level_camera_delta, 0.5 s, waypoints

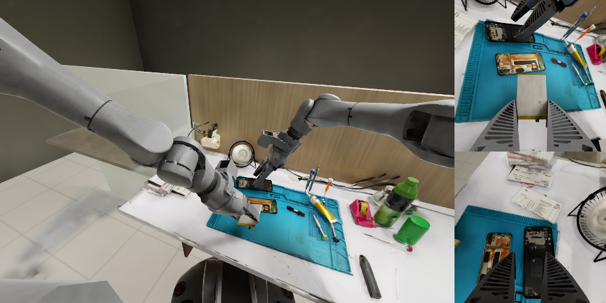R 127 499 606, -46 89 7, 15 0 99, 56. L 66 484 393, 46 84 28, 86 -34 -38, 59. Base. Camera 569, 0 52 86, 100 -1 0

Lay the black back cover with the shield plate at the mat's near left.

R498498514500499500521 L500500500501500501494 B499500500
